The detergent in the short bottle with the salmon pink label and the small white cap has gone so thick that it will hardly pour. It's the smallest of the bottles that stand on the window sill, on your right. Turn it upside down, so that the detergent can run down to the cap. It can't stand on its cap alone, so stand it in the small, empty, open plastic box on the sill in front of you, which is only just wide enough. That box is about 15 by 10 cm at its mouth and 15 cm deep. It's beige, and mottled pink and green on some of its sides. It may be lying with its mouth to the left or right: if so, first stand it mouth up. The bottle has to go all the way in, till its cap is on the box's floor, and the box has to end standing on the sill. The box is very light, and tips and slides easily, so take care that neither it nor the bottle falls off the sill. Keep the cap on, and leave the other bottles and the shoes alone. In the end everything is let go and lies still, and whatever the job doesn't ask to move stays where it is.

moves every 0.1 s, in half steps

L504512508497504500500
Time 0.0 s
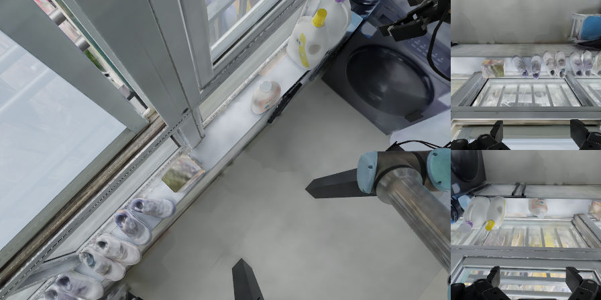C580 R588640351466587536431503428088 L446647201467589531432501426088

L508524516493508500500
L519556540483518499500
L530586563473526499500
L541622587462538501492
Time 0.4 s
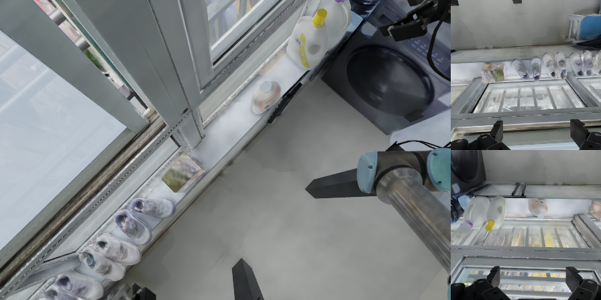C580 R588640351466587536431503428088 L447651204469590529429498429088

L551648608454546500492
L557666620449552501489
L562678626446556501489
L564682630444558500490
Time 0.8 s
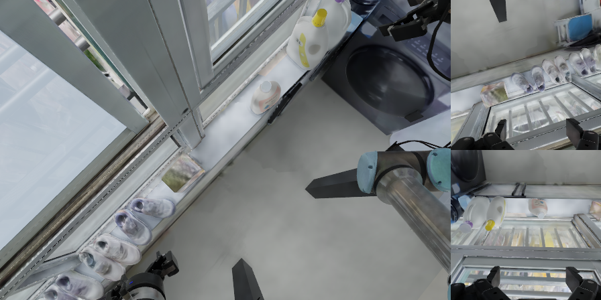C580 R588640351466587536431503428088 L453668217473595517417486446080

L565684631443560502493
L565686631442560500491
L565686631442560500492
L565688631442560500491
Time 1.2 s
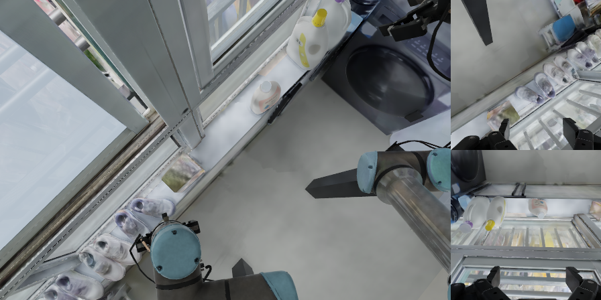C580 R588640351466587536431503428088 L461693235475597497406475476072

L564686633443558502492
L564684633444558500491
L564684633444558500492
L564684633443558499491
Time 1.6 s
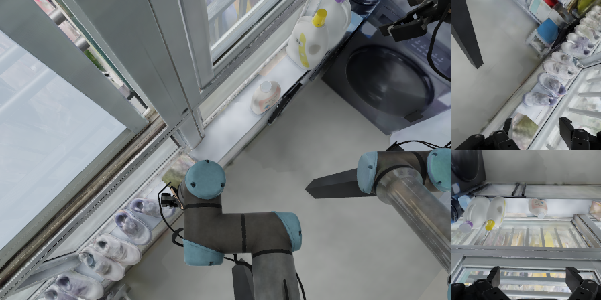C580 R588640351466587536431503428088 L469715251472594481404473506064

L563686634442560500492
L563686634442560500491
L563686634442560500492
L563686634442560500491
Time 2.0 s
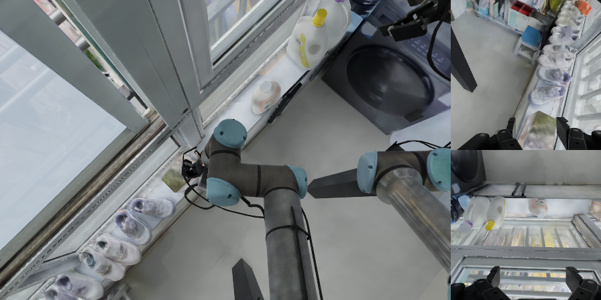C580 R588640351466587536431503428088 L476737268466588466409478536056

L563686634444558500492
L561686630444558500491
L559686629444556500492
L544682613452550501493
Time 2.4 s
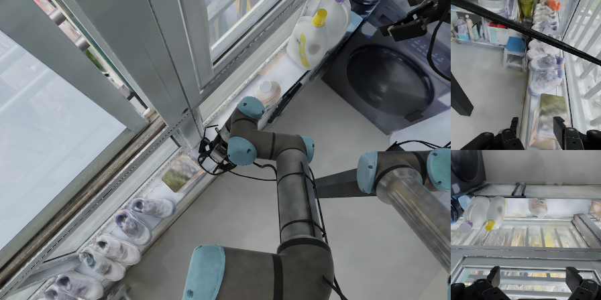C580 R588640351466587536431503428088 L483759284456578456421489560049

L531678597459542501494
L506670570470530500500
L486664547480520500500
L472650529488512499500
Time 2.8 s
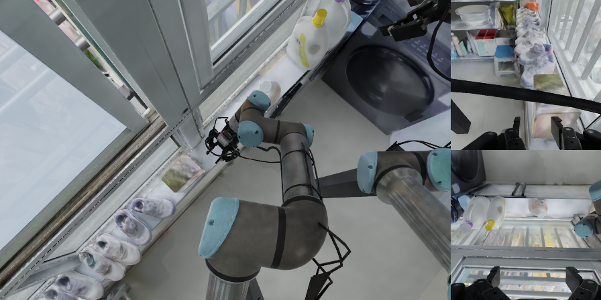C580 R588640351466587536431503428088 L485780294449572452430499572044

L464638518494506501500
L465610509
L471584505
L480556503
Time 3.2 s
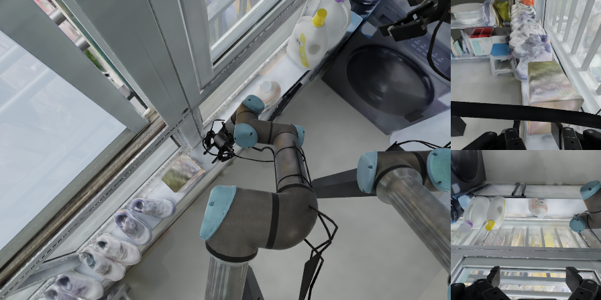C580 R588640351466587536431503428088 L481794295448571452432500573044

L489534501
L494518501
L497510500
L497506500
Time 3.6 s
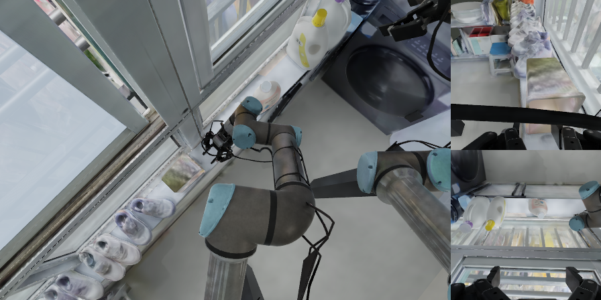C580 R588640351466587536431503428088 L480797295448571452432500573044

L500502500
L500500500
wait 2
L498504496
L495512491
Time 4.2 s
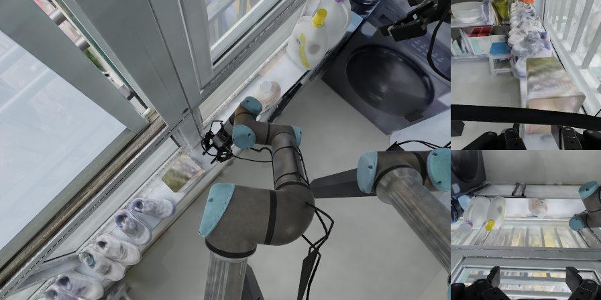C580 R588640351466587536431503428088 L480797295448571452432500573044

L486528479
L477544464498500499500
L468560453
L462570445
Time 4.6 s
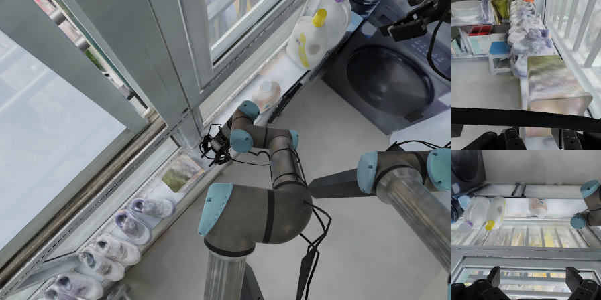C580 R588640351466587536431503428088 L478802292449571452432500573044

L459572445
L456572446
L459564451
L462556458
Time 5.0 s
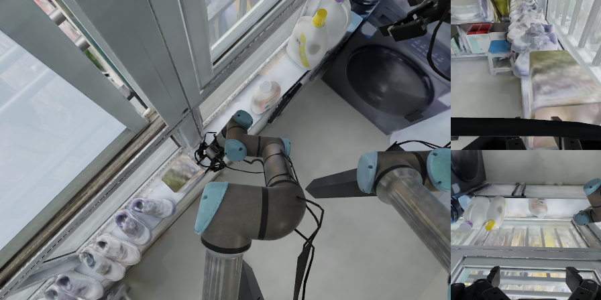C580 R588640351466587536431503428088 L473810286449571452432500573044

L470544467
L477534474
L486522482
L491514488
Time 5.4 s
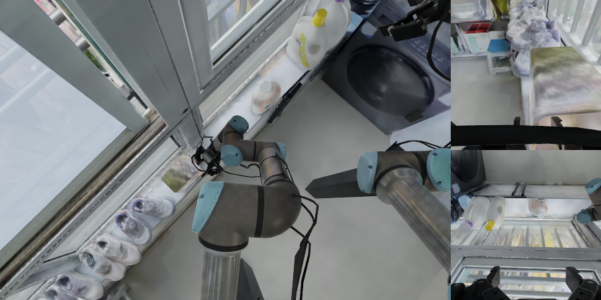C580 R588640351466587536431503428088 L470814283449571452432500573044

L496508492498500499460
L498504496498500499460
L498502496498500499460
hold
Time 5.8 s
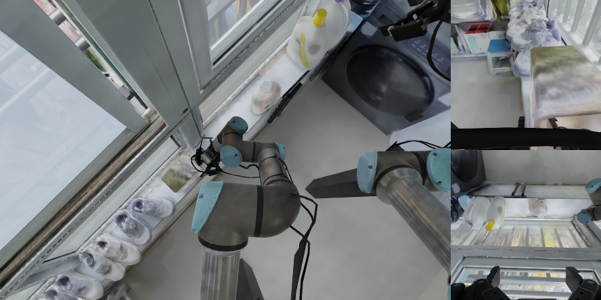C580 R588640351466587536431503428088 L469815282449571452432501573025

L501500498500500500468
L500500500500500500483
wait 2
L500492500
L500484500
L503466500506500495497
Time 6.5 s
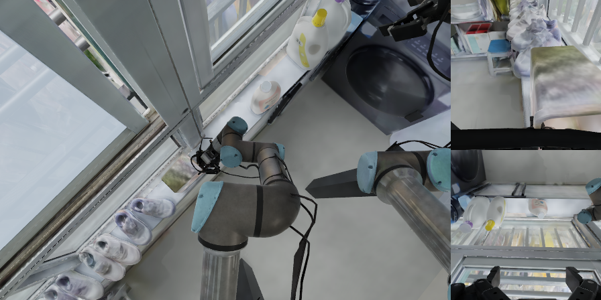C580 R588640351466587536431503428088 L469815282449571451432501573004

L506446499511502489497
L510432500525502474497
L513422500535502464497
L513420500548502451497
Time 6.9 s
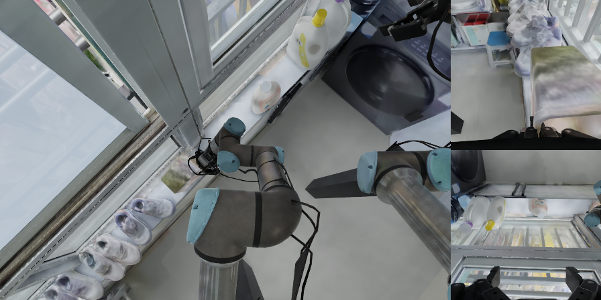C580 R588640351466587536431503428088 L470808282456579458432501574004

L514422501556504444497
L508428499562504439497
L502434497564504436497
L493446490567504433497
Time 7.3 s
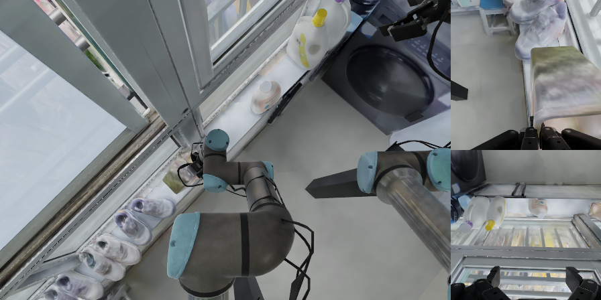C580 R588640351466587536431503428088 L472801281474594476433500574004

L483454482569504434497
L477466474569506434497
L470476470569506434497
L468490466569506434497
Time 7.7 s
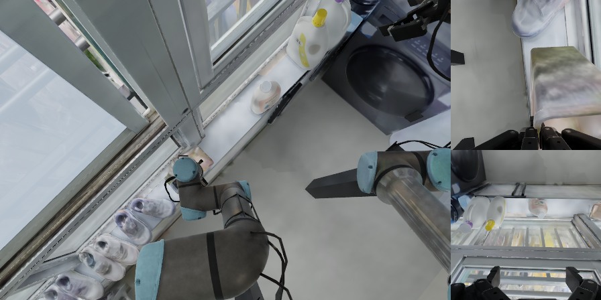C580 R588640351466587536431503428088 L470797279502600504434499575004

L467502464569504434497
L470518464567504436497
L471528465564504436497
L476536472557502446497
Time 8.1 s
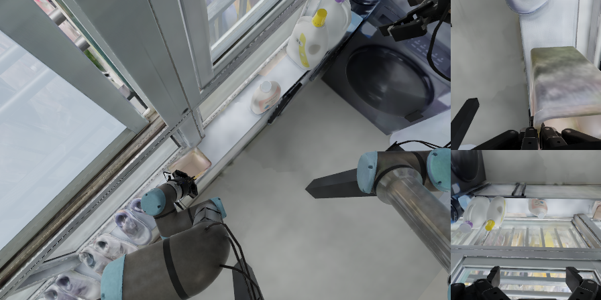C580 R588640351466587536431503428088 L466799274533589533434496575004

L481542478548502454497
L485540486534502468497
L492538491523502480497
L494528495513500490497
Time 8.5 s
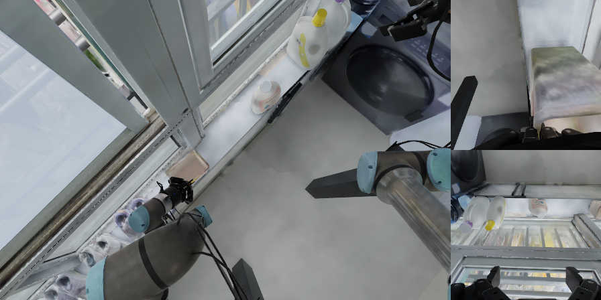C580 R588640351466587536431503428088 L464804272546576546434494575004

L497520498506500495497
L497512500
L497506500
hold
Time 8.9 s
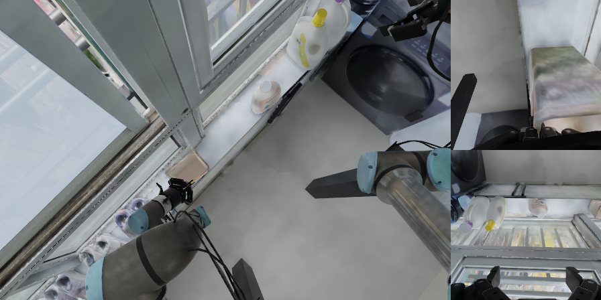C580 R588640351466587536431503428088 L464806272547574547434494575004

hold
hold
hold
L500500500500500500532
L500500500500500500532
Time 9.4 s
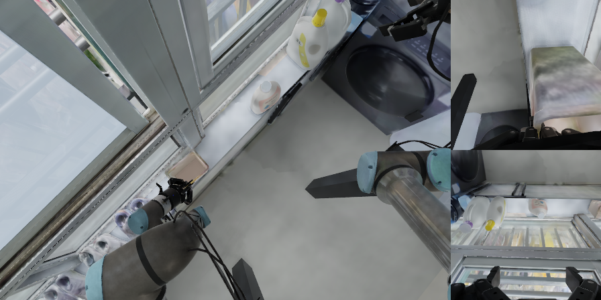C580 R588640351466587536431503428088 L464806272547574548434494575004

L502500501500500500532
L500500500500500500532
L498494496500500500522
L493490492500500500506
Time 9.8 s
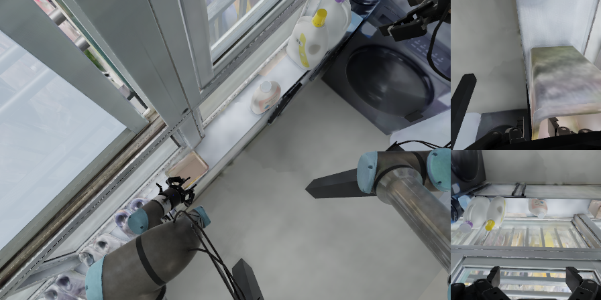C580 R588640351466587536431503428088 L463806272547574548434494575036

L483472482
L474456472
L466444466
L461436459
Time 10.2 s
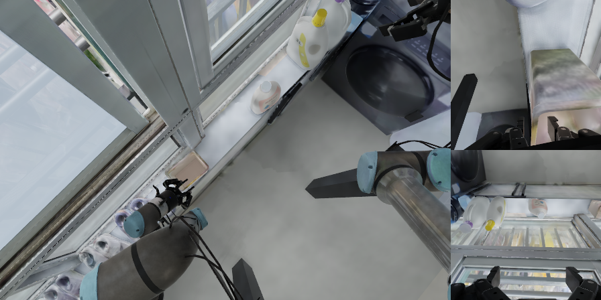C580 R588640351466587536431503428088 L461802269547574548434494575035

L466442466
L472452471
L480466480
L489478489
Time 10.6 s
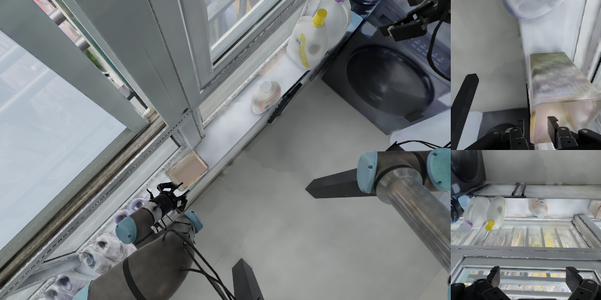C580 R588640351466587536431503428088 L457796265547574548434494575035

L493488492
L498492496
L498496499
hold
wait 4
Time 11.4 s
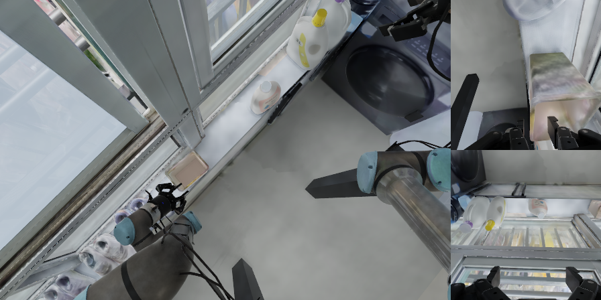C580 R588640351466587536431503428088 L457795265547574548434494575035

R495514504500496500500 L501486496
R492528507499490502500 L500474493
R481568515498478503500 L501438486500500500514
R470602525498466503500 L502406481500500500514
R459644534496452505500 L506374479496504505527
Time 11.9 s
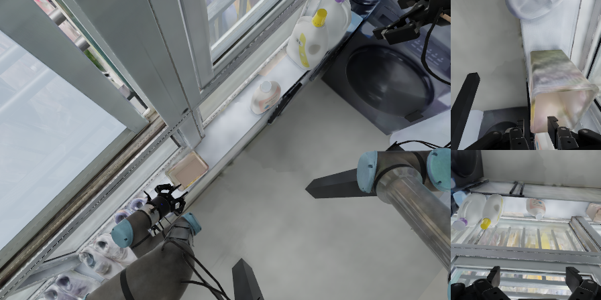C580 R586647353463587533437502422088 L457788264547574548434494575039

R450676542495440506500 L510350480495508509527
R442698546494434508500 L517346491489516521523
R438710548494428508500 L527348501483526532518
R438716548495428509500 L535360517475534542515
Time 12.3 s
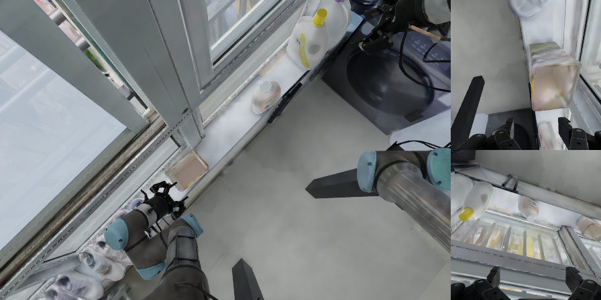C580 R580666358455586521456499410088 L458772262545578544438493578062

R436720547495426509500 L540368526471540551510
R436722547495426509500 L544374534469544557512
R436722547495426509500 L546376538468548558511
R436722547494424508500 L547374544468550561512
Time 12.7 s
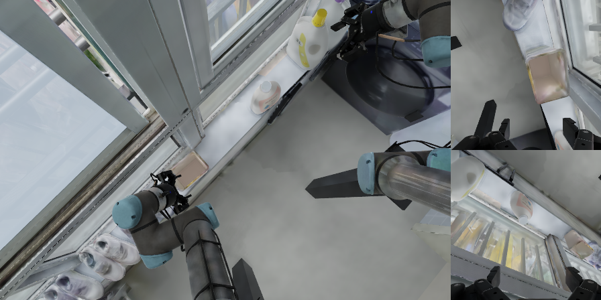C580 R572696365447585502490496401088 L463755266531592524456492589074

R436722547494424508500 L546374545467550563510
R437724545494424508500 L543380543468546558513
R438722548495424509500 L539388541470544555510
R438722548494426511500 L532410534477534543507
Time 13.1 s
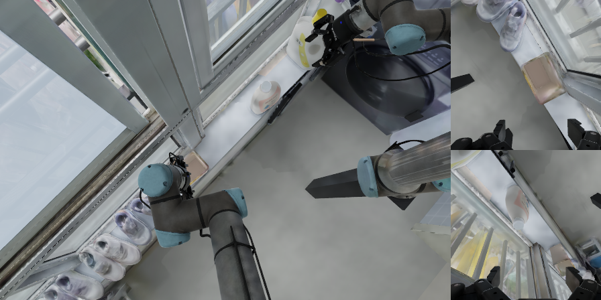C580 R564722371447583483522493403088 L469741271510599506476496597084

R438722548494426511500 L525428527482528534505
R437714542494434508500 L515452519489518521500
R438708538495442506500 L510470513495512514500
R439694526496456505500 L505484509497506508500
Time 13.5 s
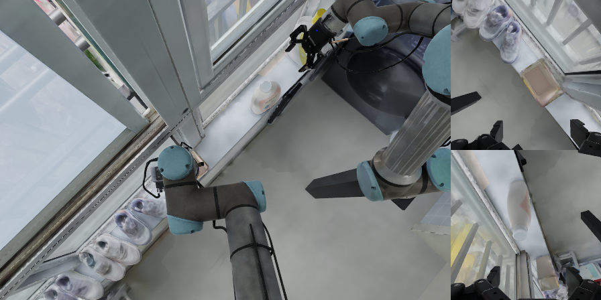C580 R558745376450581468546493411088 L471735273500600500485500599088

R439682516498468503500 L504492505
R444660507499480502500 L502496504
R448642502499488502500 L500498503
R457610500
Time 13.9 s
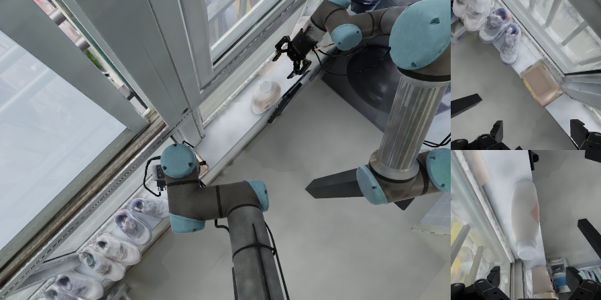C580 R550768378454580460557492418088 L471734274498600499486500599088

R468584498
R478554499
R486532499
R493516500
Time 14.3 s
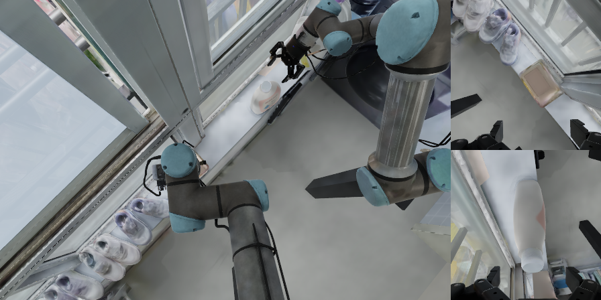C580 R547775378454579460558492419088 L471733274498600500486500599088

R496508499
R497504500
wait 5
R496504495
R493510492
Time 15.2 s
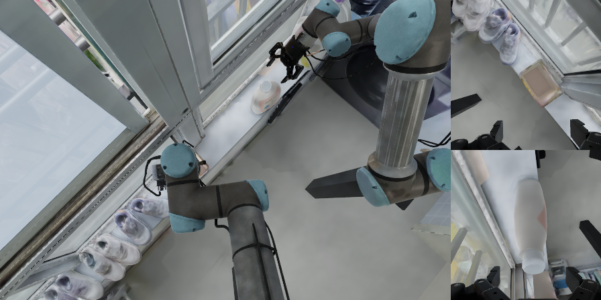C580 R547776378454579460558492419088 L471733274498600500486500599088

R483524479500502500489
R476538469500502500489
R468550460500502500481
R463558456500502500481
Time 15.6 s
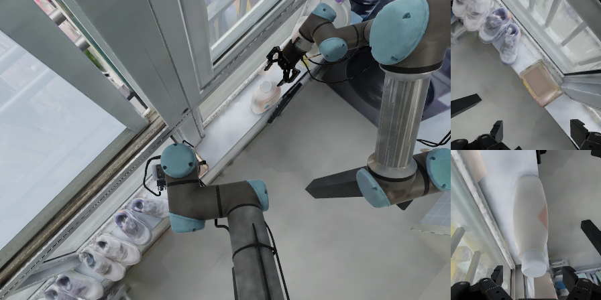C580 R544779376454579460558493419081 L471734274498600500486500599088

R463556459500502500485
R468554463500502500489
R476542472500500500494
R481532478
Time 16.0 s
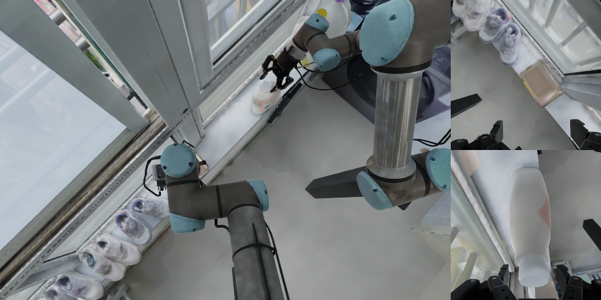C580 R540787371454579461557493418067 L471734274498600500486500599088

R488520486
R495512491
R498506493500500500460
R500504497500500500460
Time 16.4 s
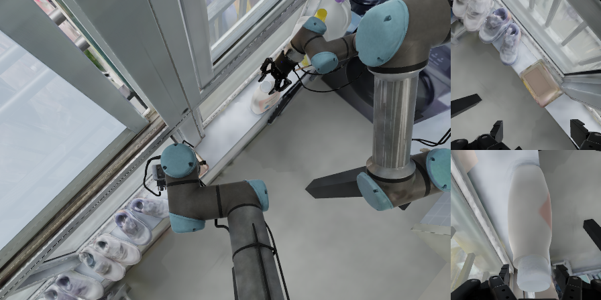C580 R539788370454580461557493418066 L471734274498600500486500599088

R500502497500500500460
hold
R501500498500500500460
R502502497498500499460
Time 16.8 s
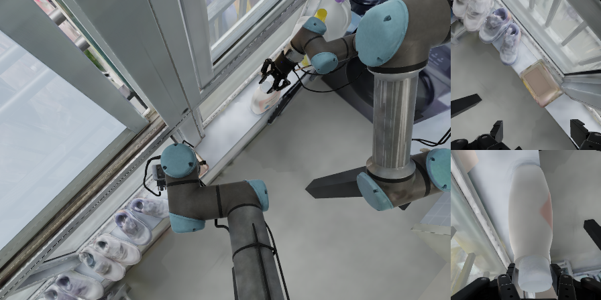C580 R539788370454580461557493418050 L471734274498600500486500599088

R502500497498500499460
R501500498498500499460
hold
hold
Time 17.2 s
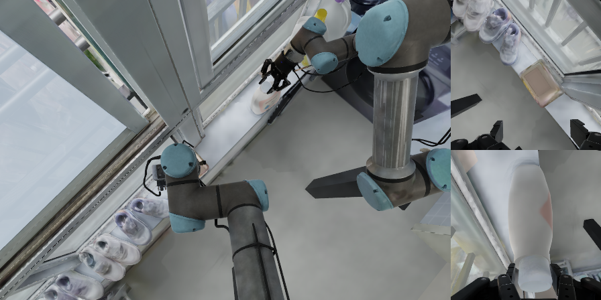C580 R539788369454579461557493418050 L471734274498600500486500599088

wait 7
R502498501500502500490
R500494503500512500490
R501492506500522500490
R499492512500542500490
